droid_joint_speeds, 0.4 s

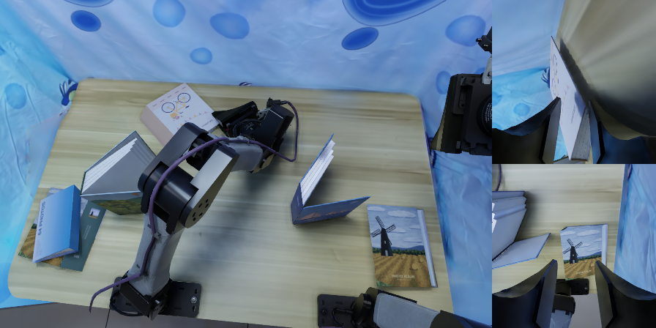R joints -12 85 110 -88 -5 -10, 270 -280 307, 47 -2 -88, -2 -100 1, 42. L joints -33 130 70 14 -63 45, 455 133 24, 74 58 -33, -24 -23 -94, 31. Camera 53 0 723, 36 7 -93, 8 -100 -4

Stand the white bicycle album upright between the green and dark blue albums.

[0.00, 0.00, 0.00, 0.00, 0.00, 0.00, 0.51, -0.01, 0.01, -0.01, 0.04, -0.02, 0.03, 1.00]
